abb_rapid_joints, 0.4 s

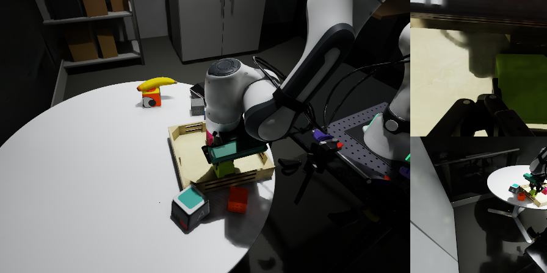R joints -1 31 -15 -122 12 149 74, 527 -168 41, 0 -1 -100, 99 -12 0, 48. Camera 801 263 653, -31 -65 -70, -90 44 0
MoveAbsJ [-1.1,31.2,-14.7,-121.7,11.8,149.1,73.9], vmax, fine, tool0;
g_MoveTo 47.6;

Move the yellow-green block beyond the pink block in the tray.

MoveAbsJ [-0.4,27.9,-16.0,-121.9,10.5,146.1,74.4], vmax, fine, tool0;
g_MoveTo 8.2;
